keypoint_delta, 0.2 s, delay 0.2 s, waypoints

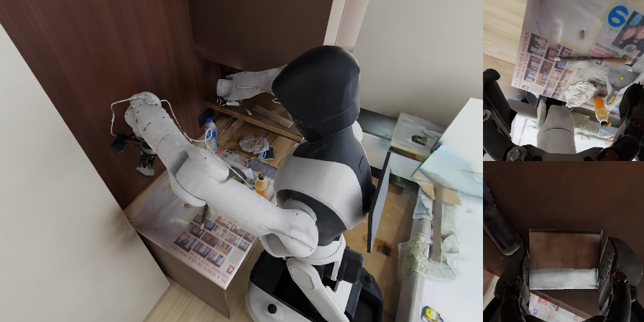R -40 839 1212, 7 71 70, 99 1 -11, 76. L -323 721 634, -14 99 2, 16 0 99, 117. Camera 1099, 0 74 67, 100 0 0

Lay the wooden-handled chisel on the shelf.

R501500501481499503523498499 L501500500497500504498500495
